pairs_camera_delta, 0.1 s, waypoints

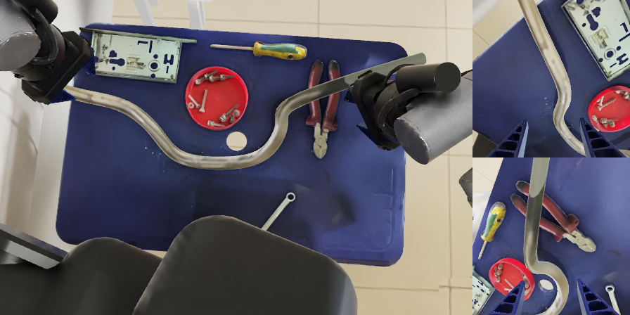R 202 -77 976, -16 -14 98, 47 86 20, 48. L -264 -124 980, 10 14 98, 64 -76 4, 49. Camera 1147, 0 -16 -99

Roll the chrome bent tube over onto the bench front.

R: position x=-2 y=-11 z=+16 rotation rx=-0.1 ry=-1.1 rz=+2.1 grip=-1 | L: position x=+0 y=-2 z=+16 rotation rx=-2.0 ry=-0.7 rz=-4.7 grip=-2
